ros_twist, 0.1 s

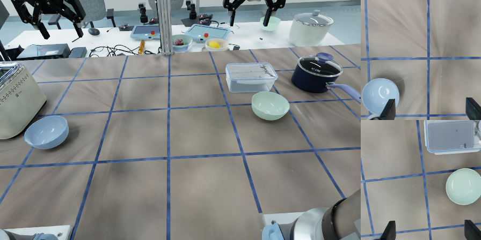R 516 -243 332, 0 1 -100, -10 -99 -1, 87. L 511 261 325, 6 0 -100, 2 -100 0, 87. Camera -20 -39 535, 69 -1 -73, -4 -100 -3

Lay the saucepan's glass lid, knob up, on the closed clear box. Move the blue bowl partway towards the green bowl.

right_twist: {linear: {x: 0.000, y: 0.000, z: 0.000}, angular: {x: 0.00, y: 0.00, z: 0.00}}
right_gripper: {position: 0.087}
left_twist: {linear: {x: -0.120, y: 0.116, z: -0.323}, angular: {x: 0.32, y: 0.04, z: -0.37}}
left_gripper: {position: 0.087}
